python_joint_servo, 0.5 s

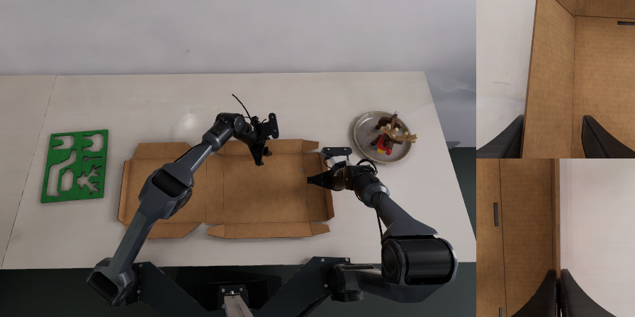R joints -8 89 -39 0 30 0, 284 -300 59, 26 2 -97, 0 -100 -2, 2. L joints -37 150 -126 -34 55 66, 414 -120 34, 4 -54 -84, -100 -5 -1, 43. Camera 7 -11 956, 37 -1 -93, -2 -100 0
right.servo_j([-0.134, 1.548, -0.673, 0.008, 0.525, 0.002])
right.gripper.move(0.002)
left.servo_j([-0.652, 2.611, -2.201, -0.588, 0.956, 1.154])
left.gripper.move(0.043)

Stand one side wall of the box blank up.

right.servo_j([-0.126, 1.551, -0.677, -0.010, 0.540, -0.004])
right.gripper.move(0.000)
left.servo_j([-0.652, 2.613, -2.180, -0.597, 0.941, 1.163])
